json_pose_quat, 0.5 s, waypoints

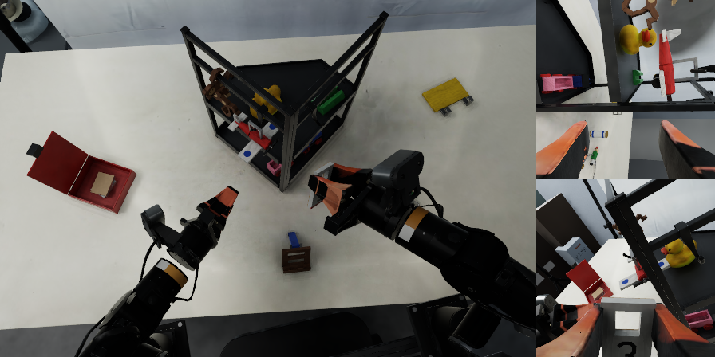R 247 -37 332, 65 68 -34, 50 -72 -49, 39. L 253 123 217, 77 -60 -22, 9 -24 97, 56. Camera 73 59 874, 31 -2 -95, -8 -100 -1
{"right": {"position": [0.247, -0.037, 0.332], "rotation": [0.360, -0.811, -0.107, -0.449], "gripper": 0.039}, "left": {"position": [0.253, 0.123, 0.217], "rotation": [0.541, 0.723, 0.296, 0.311], "gripper": 0.056}}

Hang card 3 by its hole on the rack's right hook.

{"right": {"position": [0.312, -0.064, 0.304], "rotation": [0.245, -0.757, -0.247, -0.554], "gripper": 0.033}, "left": {"position": [0.317, 0.219, 0.146], "rotation": [0.270, 0.793, 0.455, 0.302], "gripper": 0.061}}
